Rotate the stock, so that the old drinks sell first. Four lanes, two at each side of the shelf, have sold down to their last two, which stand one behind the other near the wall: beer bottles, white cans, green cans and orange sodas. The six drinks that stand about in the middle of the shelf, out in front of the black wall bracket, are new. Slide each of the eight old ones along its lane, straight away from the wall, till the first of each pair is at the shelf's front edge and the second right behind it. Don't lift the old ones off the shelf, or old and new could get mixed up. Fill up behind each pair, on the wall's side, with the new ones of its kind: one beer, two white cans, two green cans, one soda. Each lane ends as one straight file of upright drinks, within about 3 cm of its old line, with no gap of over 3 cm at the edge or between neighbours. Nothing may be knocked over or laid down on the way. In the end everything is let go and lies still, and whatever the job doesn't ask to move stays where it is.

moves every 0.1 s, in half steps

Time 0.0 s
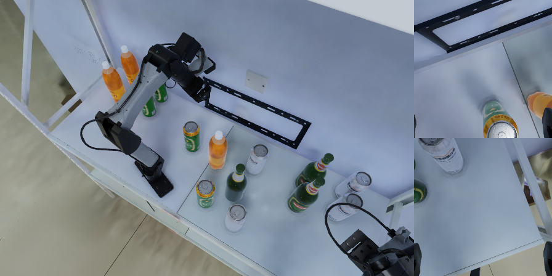C560 R605688262536589527562499422099 L496685402537588531563502422098

R509504506500504497500 L495504506500498497500
R518508512500506497500 L489506513504496495500
R526518523500508497500 L469518522504488495500
R530524538500510497500 L449522529505482494500
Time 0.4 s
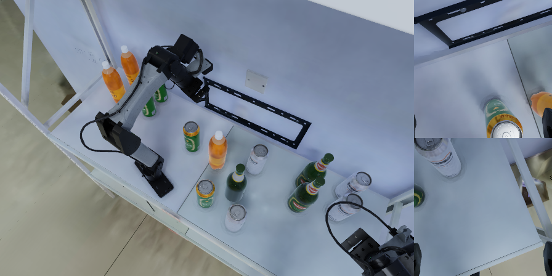C560 R607689264537589527561498421099 L493689404534589532567501426098

R529532548499508498500 L433522531507478495500
R530534552500508500500 L429522531505478497500
R529530548502508499500 L437520528505480497500
R527530552500508500500 L436520531503480498500
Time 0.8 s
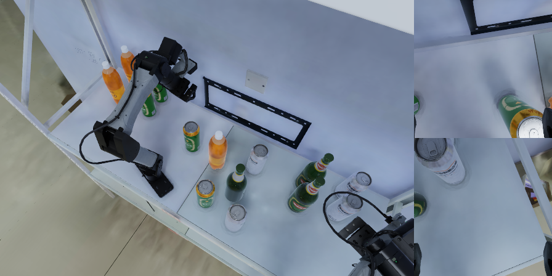C560 R611694272537590525560498420099 L480694408528589536578501437098

R525528556500506500500 L435520529502480499500
R524528557 L435518529503480500500
R525524556500506500500 L432522529503480500500
R525520556500506500500 L431522530501478502500
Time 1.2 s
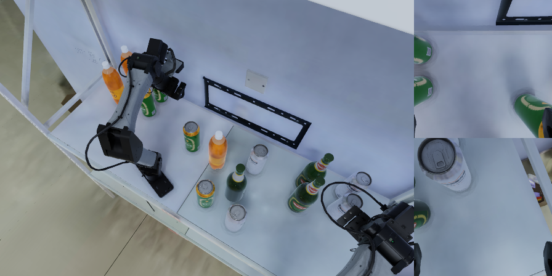C560 R613700280534591524560498420099 L468699413521591537587501450098

R526516557 L432522532501478502500
R527514559500504500500 L430522533500478500500
R526514560500504500500 L428528534498476501500
R524516557498504501500 L427530535497476500500
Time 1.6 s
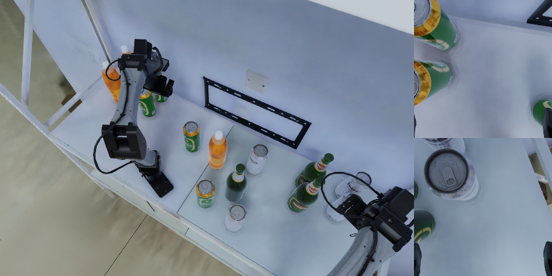C560 R617705289532592522560498420099 L455703417513591538594501465098

R521520556 L428530534496476501500
R518520553498504501500 L426530534497476502500
R519516550498504501500 L429528531497478502500
R517506537 L447522523500484503500
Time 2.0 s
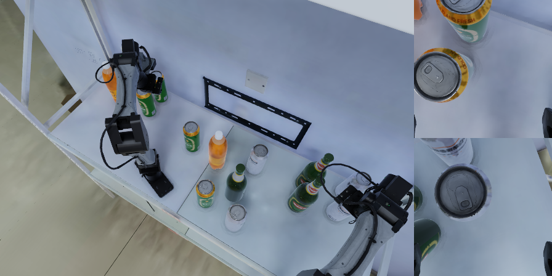C560 R619710296530593520560498420099 L444707421508593537598500478098

R513504528498502501500 L455516520500486503500
R508504521 L458514517500488503500
R506504523 L456514517498486504500
R501508519497502502500 L460512516498488504500
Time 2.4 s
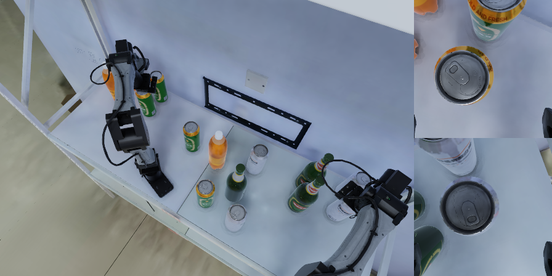C560 R621712301529594520559498420099 L437710424504594535599501486098

R500506517 L466506514500490503500
R502502516497500502500 L470500514501490502500
R501502512 L472498513502492503500
R500502510 L475496513502492503500
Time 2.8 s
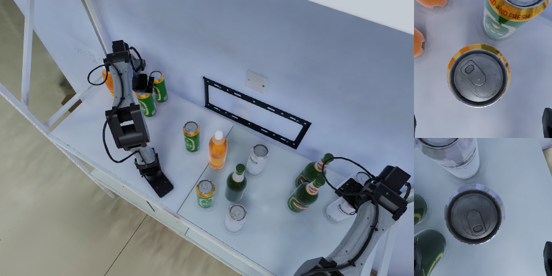C560 R622713303529594519559499420099 L433712424502594533600501490098

R497504507 L479492512504494502500
R493500505 L489490508
R492494503500498503500 L496488505503498498500
R493494500 L499488506
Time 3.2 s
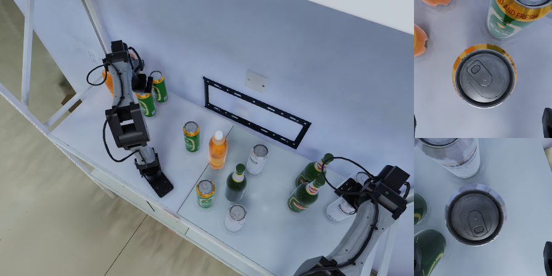C560 R622713303528594519560498420099 L432712424501595533600501492098

R494494502 L499488506
R494494502 L499490506
R494494502 L499490506
R494494502 L499490506
R494494502 L498490504
R494494502 L498490504
R497496502 L499490506
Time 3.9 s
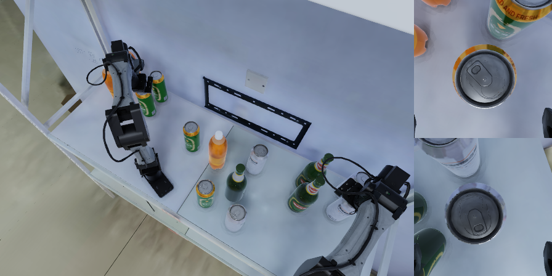C560 R621713303528594519560498420099 L432712424501594533600502492098

R497496502 L499490506
R497496502 L499490506
R497498502 L498490504
R497498502 L498490504
R497498502 L500492503
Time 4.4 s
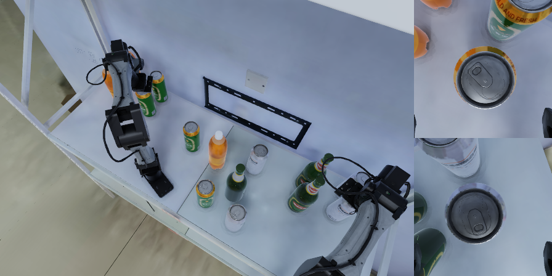C560 R621713303528594519560498420099 L432712425501594533600502492098

R497498502 L501496502
R497498502 L500496503
R497498502 L500496503
R497498502 L501496502
R497498502 L501496502
R497498502 L500496503
R497500502 L501496502
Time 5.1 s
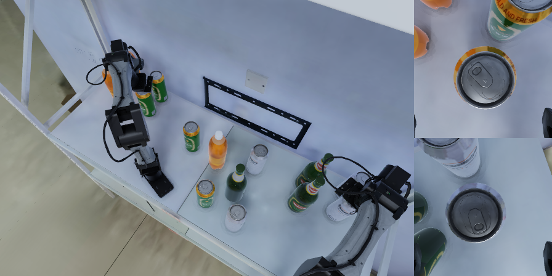C560 R621712303528594519560499420099 L432712425501594533600502492098

R497502502 L500496503
R497504502 L501496502
L500496503
L500496503
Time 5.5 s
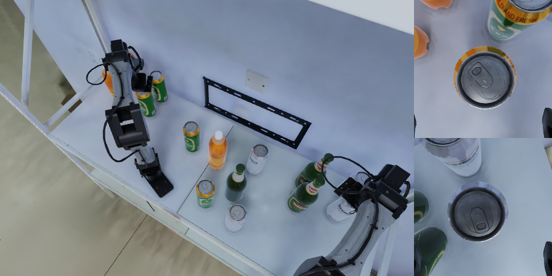C560 R621712303527594519560499420099 L432712425501594533600502492098

L501496502
L501496502
R510512507502500496500 L501506512505498497500
R519522516503500493500 L502518523507496495500
R529546523504500492500 L502540538509496496500
R534570527505500494500 L504562546509498499500
R534586523502500496500 L506578543504498499500
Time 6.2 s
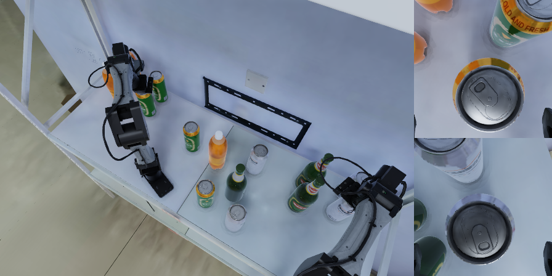C560 R623719306528594520560499420099 L432718428502594535600501493098

R531590519502500499500 L506580540503500500500
R525568511500500500489 L506564525500500500490
R517550503498500501489 L503548515498500501490
R510528497497500500460 L502526506500498500460
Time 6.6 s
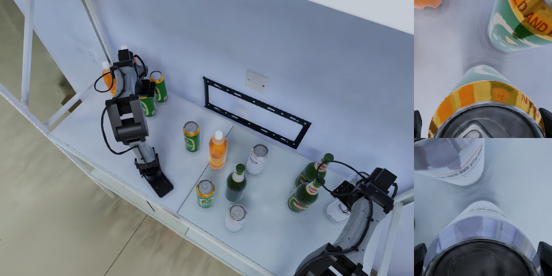C560 R625729308527594519560499420080 L433728431503594533600500493081

R504516492497500500460 L503516500497498500460
R503514490497500500460 L500512497498498501460
R503514490498500501460 L499512498498498501460
R507508493500500500460 L498508501500498500460
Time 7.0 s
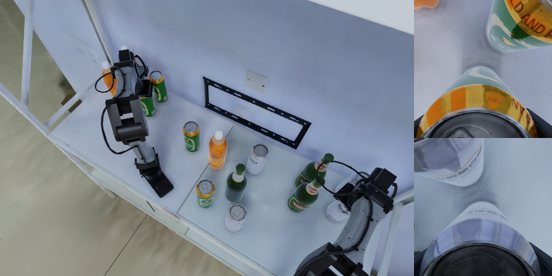C560 R625730308527594518560498420067 L433728431503594534600499492066

R509504496502500496460 L498504504503498500460
R512496499504500495490 L499500508504498502490
R515490504507500493490 L497496512507498503490
R511478495507500490490 L488492501507494503490
R505464487509498489490 L480488490506490505490
R496466471509498489490 L471490469505482504490
R487468458509496489490 L462492451503474505490
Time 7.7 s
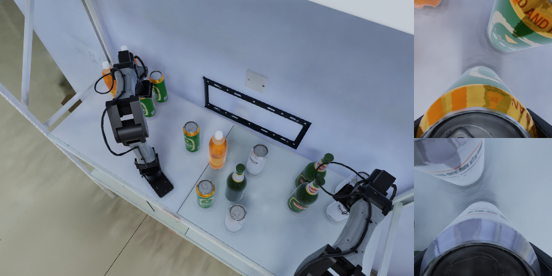C560 R624729307528594520561499421067 L432728429502594535600499495066

R475470441507496493490 L452494429500468503490
R468474432505496494490 L451498417495466503490
R478474445505496494490 L461498432497474502490
R475476441505498494490 L464498430498474504490
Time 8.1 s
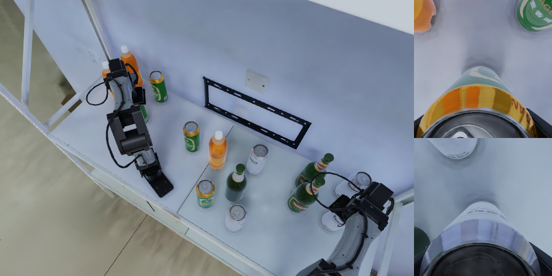C560 R618729298527594521562500422067 L425728419496594533599500510066

R472478437505498494490 L461498425500472503490
R479476446507498493490 L469498439498476501490
R472480437504498495490 L465498434497476502490
R469482433505498494490 L467500433498476501490
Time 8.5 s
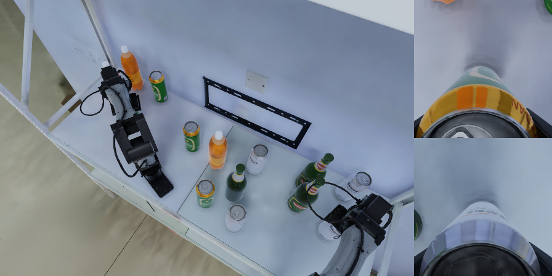C560 R613729290526594521563500422067 L420728410492594532597500523066

R476480446504498492490 L473498445501480502490
R470484438501498494490 L473498438500480503490
R469488436 L473498438501482502490
R475486444504498495490 L476498449501486502490
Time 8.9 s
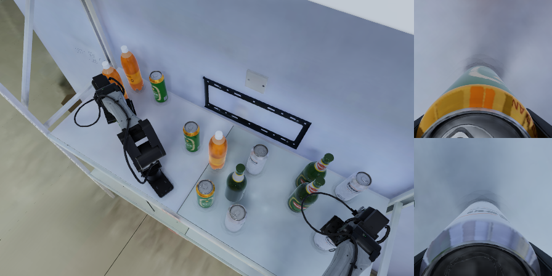C560 R608729281525594521563500423067 L414728401488594531593500536066

R466488436500498497490 L474498443501486502490
R462492434 L472498444501486502490
R465492444500496497490 L476496453504488502490
R458492434 L470496445502484503490
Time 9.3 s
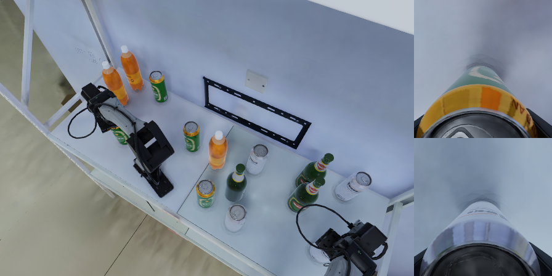C560 R602729272524595520564500423067 L409728393485594530589499546066

R457494430500496500490 L464496440502482503490
R469494446 L472494454503486505490
R461496442 L468494449502484506490
R458496441503492498490 L466494446503482508490
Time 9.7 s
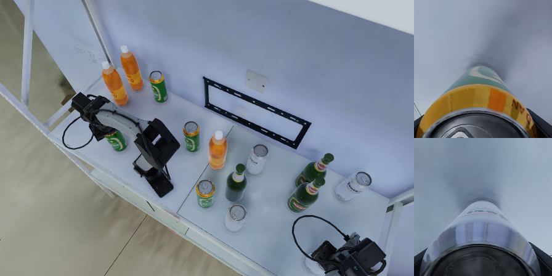C560 R597729264523595520564500423067 L404728385482594528583499555066

R465496451503494498490 L470494455505486507490
R462496446500494497490 L461490449501484509490
R463496448502494496490 L457488450501482509490
R471496459504494495490 L461488459503486508490
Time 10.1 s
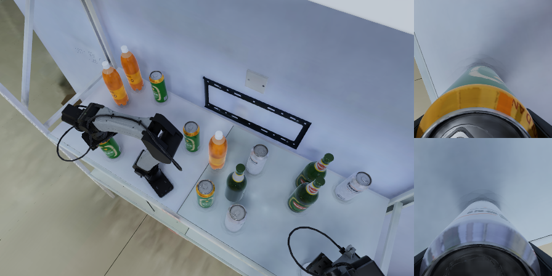C560 R592729256523595521565501424067 L399728376478594527575499566066

R474494457504498495490 L458484461503486510490
R481494467505496494490 L458480469503488510490
R489494478507498493490 L461480474503490510490
R493492483504500492490 L463478480501492512490
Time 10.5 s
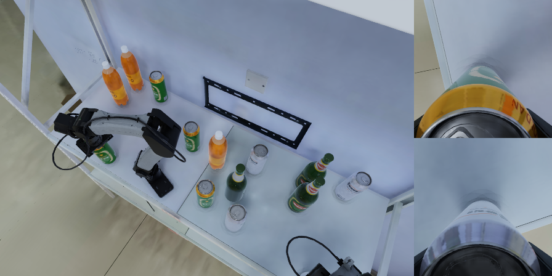C560 R588729248523595520563501423067 L394728369476594524567498574066

R497492490506500491490 L467476484502494513490
R500496493505502494490 L480484490501496509490
R498500494504502495490 L488490494501498504490
R496502498503500498490 L496494498500500503490
